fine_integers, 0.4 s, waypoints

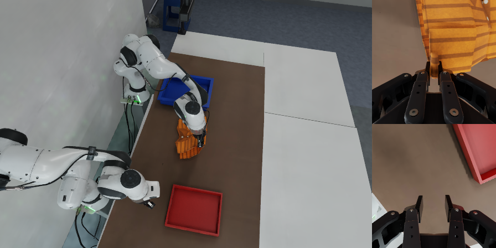R 337 -418 167, 0 0 -100, 90 -44 0, 37. L 554 -35 152, 19 3 -98, -15 99 0, 14. Camera 576 -625 1270, -11 53 -84, 98 21 1
33688,-41850,16715,26643,16627,42,3675,55438,-3539,15222,-2278,29419,214,1399

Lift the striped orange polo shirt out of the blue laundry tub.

33692,-41855,16714,26640,16627,40,3717,63405,-8838,7364,-4069,29215,-465,12
